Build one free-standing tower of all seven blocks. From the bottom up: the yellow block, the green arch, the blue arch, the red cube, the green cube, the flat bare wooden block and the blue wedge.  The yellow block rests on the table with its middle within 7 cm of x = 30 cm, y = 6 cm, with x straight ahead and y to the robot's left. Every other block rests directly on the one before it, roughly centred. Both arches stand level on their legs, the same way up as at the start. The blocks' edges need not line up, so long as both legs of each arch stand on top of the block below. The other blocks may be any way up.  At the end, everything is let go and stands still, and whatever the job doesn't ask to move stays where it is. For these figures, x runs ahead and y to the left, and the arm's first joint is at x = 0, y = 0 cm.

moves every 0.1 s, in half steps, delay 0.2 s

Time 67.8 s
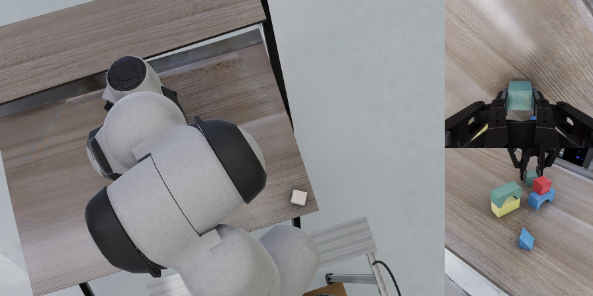C578 R468837332510599495546500589029e486681275

R499496498
R499496498
R499496498
R499496498
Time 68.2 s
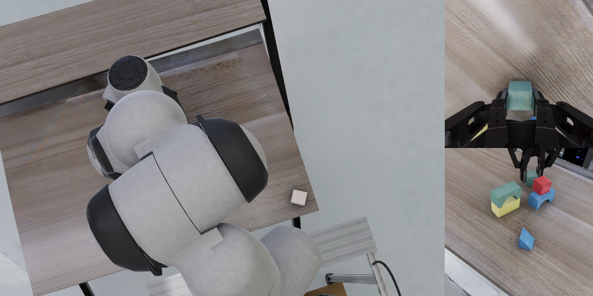C578 R467837332510599495547500588029e487681275

R499496498
R499496498
R499498498
R499502498
R501504497
R501504497
R501504497500500500529
R501504497500500500529
R501490497500500500529
R503474497500500500521
R509434495499486496509
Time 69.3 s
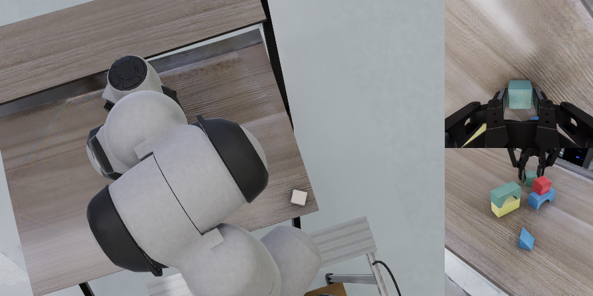C578 R467836332509599495547500588040e487680275

R516400491498472492500
R541384478496450487500
R560382464497434484500
R578418450495438485500
